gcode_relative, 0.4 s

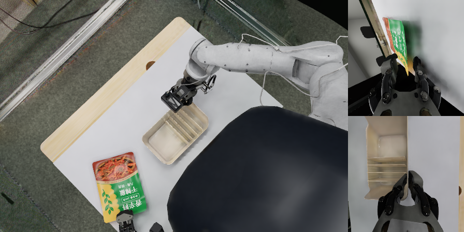R 357 -154 86, -2 65 -76, 100 -3 -5, 3. L 213 252 30, 74 -44 -51, -44 26 -86, 38. Camera 195 20 1104, 13 -14 -98, -73 -69 0

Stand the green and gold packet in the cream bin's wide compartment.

T1 G91 G1 X0.1 Y0.0 Z0.0 A0.0 B0.0 C0.0 S0.0
T2 G91 G1 X9.2 Y-5.3 Z-0.6 A0.2 B-0.2 C-0.2 S0.0
